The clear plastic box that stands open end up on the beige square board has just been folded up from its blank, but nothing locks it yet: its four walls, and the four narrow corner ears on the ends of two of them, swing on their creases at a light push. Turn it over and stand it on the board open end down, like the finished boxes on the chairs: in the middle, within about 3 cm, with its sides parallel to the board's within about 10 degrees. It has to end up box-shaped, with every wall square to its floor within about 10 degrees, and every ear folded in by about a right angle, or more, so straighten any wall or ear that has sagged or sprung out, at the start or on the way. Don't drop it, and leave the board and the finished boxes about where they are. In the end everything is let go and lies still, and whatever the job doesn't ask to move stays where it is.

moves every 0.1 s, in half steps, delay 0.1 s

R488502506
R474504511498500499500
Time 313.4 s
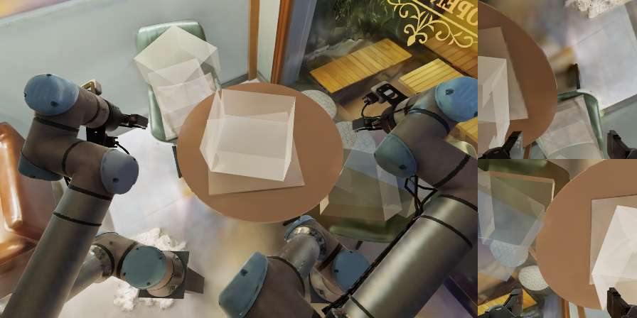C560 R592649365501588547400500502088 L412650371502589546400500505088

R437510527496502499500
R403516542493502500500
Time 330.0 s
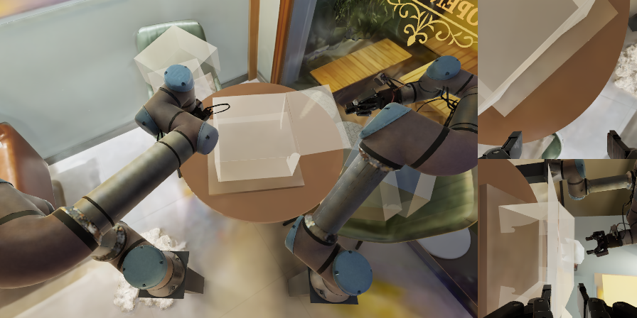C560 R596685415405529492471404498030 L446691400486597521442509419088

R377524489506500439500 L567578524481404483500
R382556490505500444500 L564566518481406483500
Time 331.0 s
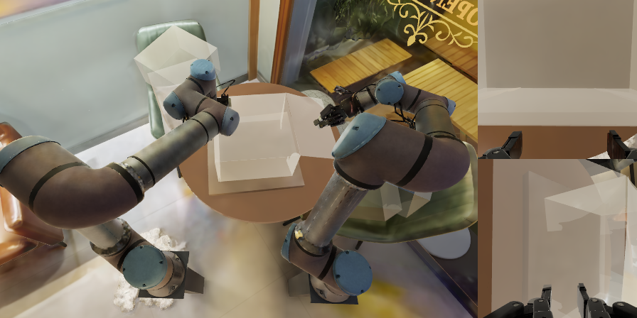C560 R574710414426567494433426495030 L463705404493600499508500400088

R426604491502500481500 L510502500
R424584490501500488500 L506500499
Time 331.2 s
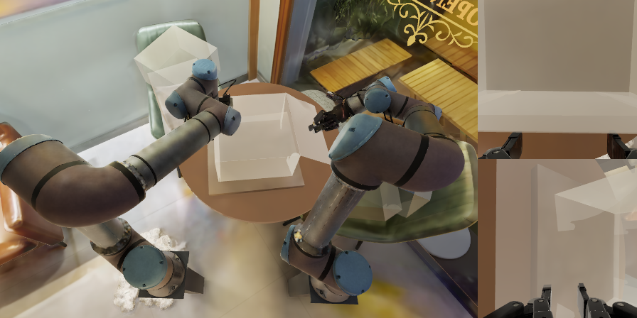C560 R570718413430571494429430494030 L464705404493600499509500400088

R426554491502500494500
R429530491
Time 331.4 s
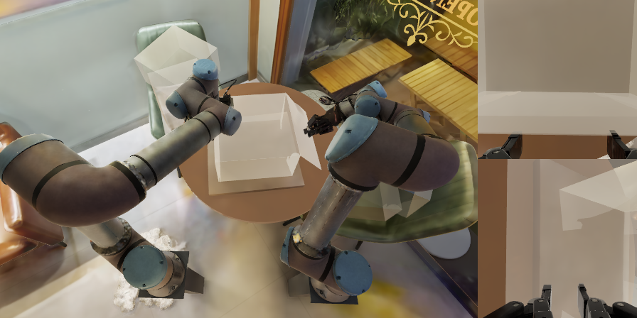C560 R565724413433574494427432494030 L464705404493600499509500400088

R430506492
R435486493
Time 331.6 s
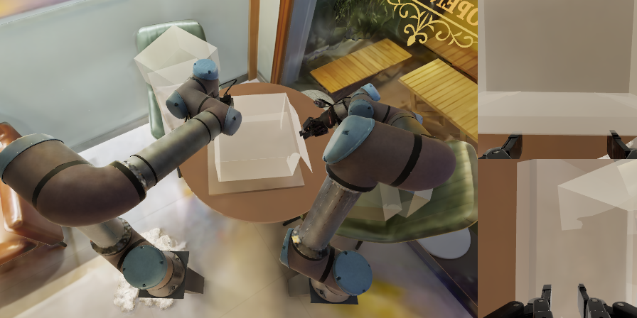C560 R561726412433574494426433494030 L464705404493600499509500400088

R442468494
R451458495
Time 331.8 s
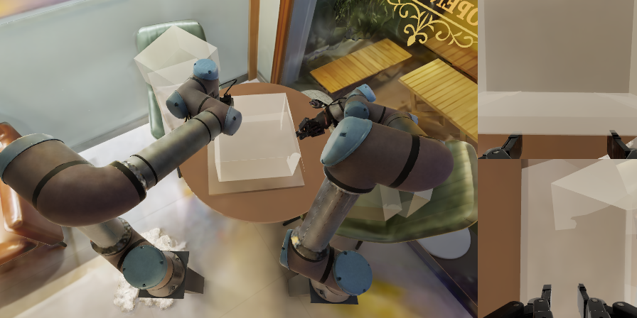C560 R557726412433574494426433494030 L464705404493600499509500400088

R464456495
R476456495
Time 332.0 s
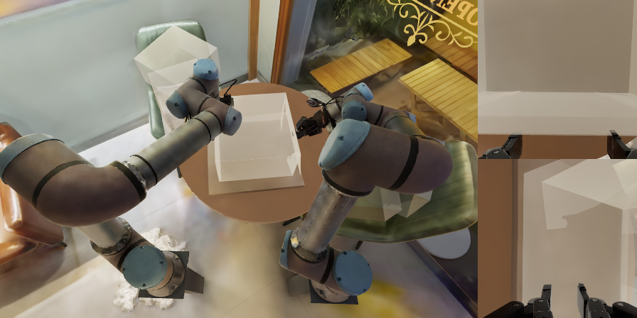C560 R554724412433574495426433493030 L464705404493600499509500400088

R487466498
R493476500
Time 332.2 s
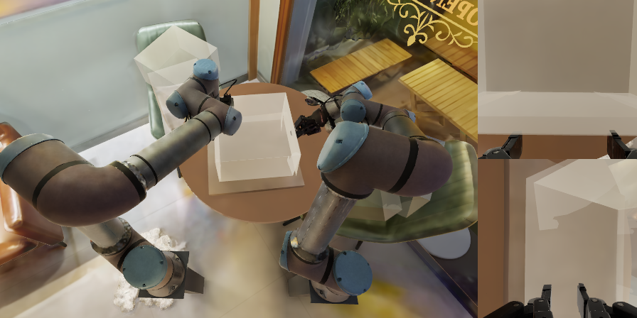C560 R552721412433574494426433494030 L464705404493600499509499400088

R496486499
R498492499
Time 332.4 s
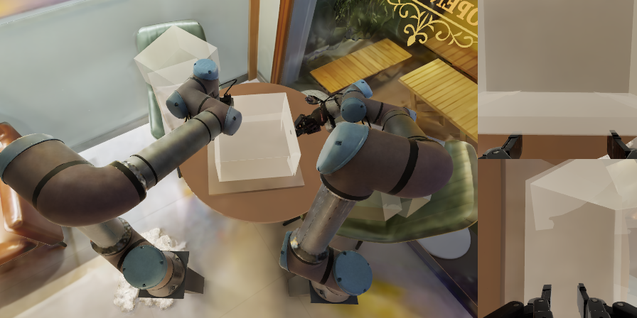C560 R552720412433574494426433494030 L464705404493600499509500400088

R498494499
R498496499
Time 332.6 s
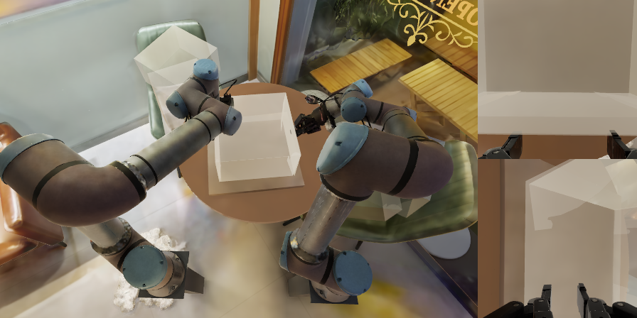C560 R552719412433574494426433494030 L464705404493600499509500400088

hold
hold
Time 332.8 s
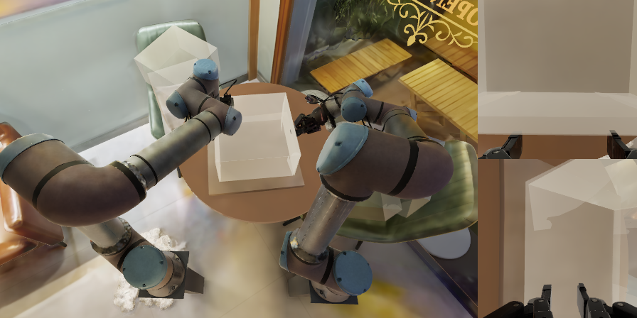C560 R552719411433574494426433494030 L464705404493600499509500400088

hold
hold
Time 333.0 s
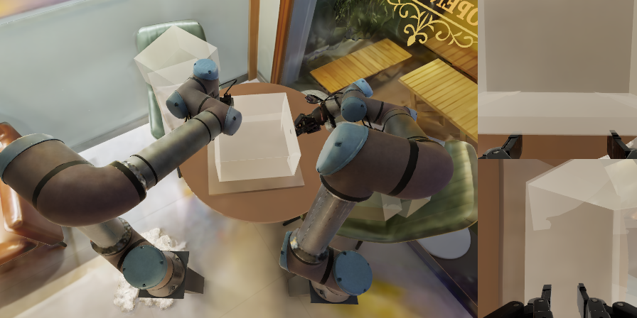C560 R552719411433574495426433494030 L464705404493600499509500400088

hold
R512498501 L487496500
R522494501 L476492499
R548472504 L445470496
R571452506 L420448492
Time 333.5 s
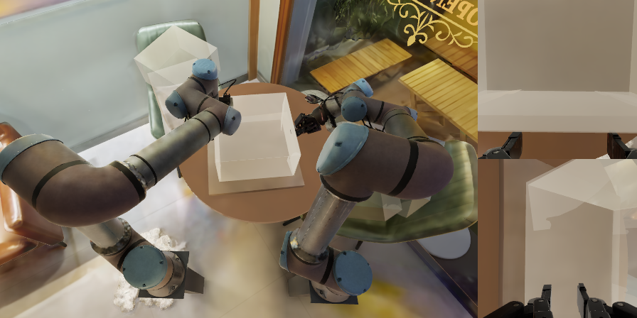C560 R552718411433574494426433494030 L464705404493600499509500400088

R584410509 L397410490
R590376508 L383378489
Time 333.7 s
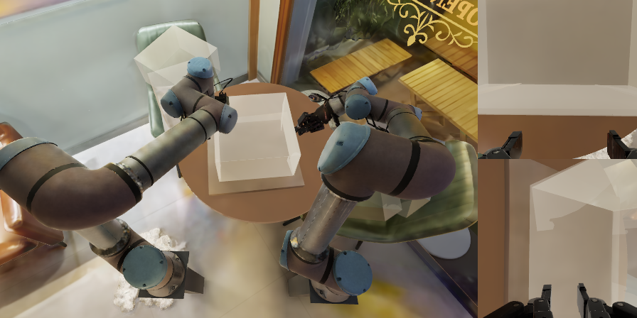C560 R556716412433574494426433494030 L459702404493600499509499400088

R578354507 L386356491
R566342505 L392344490
